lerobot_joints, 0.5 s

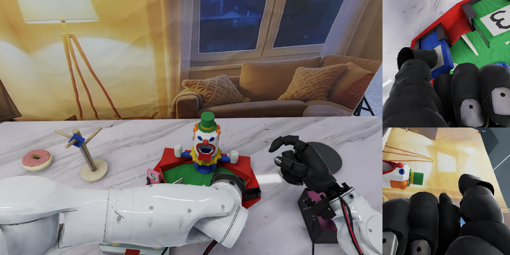R joints -98 -46 74 -91 41 -35 16, 438 -192 268, 5 94 33, -96 -4 26, 25, tips -55 -112 190, -44 -146 200, -50 -116 104, -25 -109 113, -14 -106 107. L joints 33 -82 10 -82 27 53 -22, 442 -112 65, 3 -24 -97, 100 5 2, 8, tips -13 127 204, -4 131 198, -23 116 122, -2 109 119, 11 106 111. Camera 82 -8 695, 72 1 -69, 0 -100 -1
{"right_j1.pos": -98.0, "right_j2.pos": -45.9, "right_j3.pos": 73.8, "right_j4.pos": -91.4, "right_j5.pos": 40.9, "right_j6.pos": -35.2, "right_j7.pos": 15.5, "right_grip.pos": 27, "right_thumb_x.pos": -55.2, "right_thumb_y.pos": -112.0, "right_thumb_z.pos": 190.1, "right_index_x.pos": -43.9, "right_index_y.pos": -145.9, "right_index_z.pos": 199.6, "right_middle_x.pos": -49.8, "right_middle_y.pos": -115.8, "right_middle_z.pos": 103.5, "right_ring_x.pos": -25.5, "right_ring_y.pos": -108.7, "right_ring_z.pos": 112.8, "right_little_x.pos": -14.1, "right_little_y.pos": -106.3, "right_little_z.pos": 107.3, "left_j1.pos": 32.6, "left_j2.pos": -81.7, "left_j3.pos": 9.8, "left_j4.pos": -82.0, "left_j5.pos": 26.6, "left_j6.pos": 53.3, "left_j7.pos": -21.6, "left_grip.pos": 9, "left_thumb_x.pos": -13.4, "left_thumb_y.pos": 126.7, "left_thumb_z.pos": 204.0, "left_index_x.pos": -4.3, "left_index_y.pos": 131.1, "left_index_z.pos": 198.0, "left_middle_x.pos": -23.3, "left_middle_y.pos": 116.3, "left_middle_z.pos": 121.7, "left_ring_x.pos": -2.4, "left_ring_y.pos": 109.3, "left_ring_z.pos": 119.1, "left_little_x.pos": 11.3, "left_little_y.pos": 106.0, "left_little_z.pos": 111.2}

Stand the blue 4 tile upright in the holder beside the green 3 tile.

{"right_j1.pos": -98.0, "right_j2.pos": -45.9, "right_j3.pos": 73.8, "right_j4.pos": -91.4, "right_j5.pos": 40.9, "right_j6.pos": -35.2, "right_j7.pos": 15.5, "right_grip.pos": 30, "right_thumb_x.pos": -55.1, "right_thumb_y.pos": -112.0, "right_thumb_z.pos": 190.1, "right_index_x.pos": -43.7, "right_index_y.pos": -145.6, "right_index_z.pos": 199.4, "right_middle_x.pos": -49.8, "right_middle_y.pos": -115.8, "right_middle_z.pos": 103.5, "right_ring_x.pos": -25.5, "right_ring_y.pos": -108.7, "right_ring_z.pos": 112.8, "right_little_x.pos": -14.1, "right_little_y.pos": -106.3, "right_little_z.pos": 107.3, "left_j1.pos": 32.7, "left_j2.pos": -81.7, "left_j3.pos": 9.7, "left_j4.pos": -81.8, "left_j5.pos": 26.6, "left_j6.pos": 53.2, "left_j7.pos": -21.5, "left_grip.pos": 30, "left_thumb_x.pos": -18.7, "left_thumb_y.pos": 121.3, "left_thumb_z.pos": 206.8, "left_index_x.pos": -7.2, "left_index_y.pos": 140.9, "left_index_z.pos": 205.5, "left_middle_x.pos": -23.3, "left_middle_y.pos": 116.3, "left_middle_z.pos": 121.7, "left_ring_x.pos": -2.4, "left_ring_y.pos": 109.3, "left_ring_z.pos": 119.1, "left_little_x.pos": 11.2, "left_little_y.pos": 106.0, "left_little_z.pos": 111.2}
